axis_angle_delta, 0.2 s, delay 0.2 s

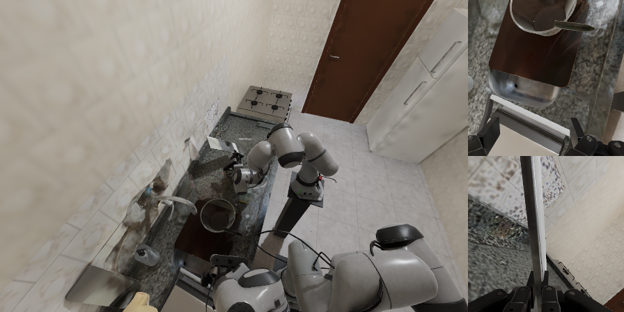R 528 -369 115, 46 -89 3, -63 -30 71, 10. L 313 413 313, 30 -25 -92, -93 -28 -23, 80. Camera 232 484 1150, 21 -60 -77, -94 -34 1

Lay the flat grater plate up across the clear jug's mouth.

right position: -3.0 5.3 2.2; rotation: -0.50 0.38 0.78 11.1; gripper: 0.0
left position: 0.0 0.0 0.0; gripper: 8.0
